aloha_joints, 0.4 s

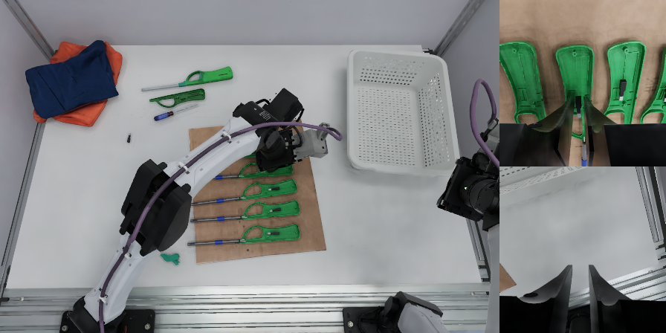R joints -22 65 62 -57 1 0, 226 -400 185, 45 -20 -87, -40 -92 0, 20. L joints -43 140 124 -57 15 41, 366 -58 36, 1 -38 -92, -100 -6 2, 6. Camera 10 10 870, 39 -2 -92, -1 -100 1
[-0.756, 2.445, 2.156, -0.993, 0.266, 0.716, 0.06, -0.390, 1.128, 1.079, -1.003, 0.011, 0.005, 0.22]

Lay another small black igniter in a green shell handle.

[-0.750, 2.438, 2.109, -0.935, 0.301, 0.738, 0.00, -0.390, 1.128, 1.079, -1.003, 0.011, 0.005, 0.21]
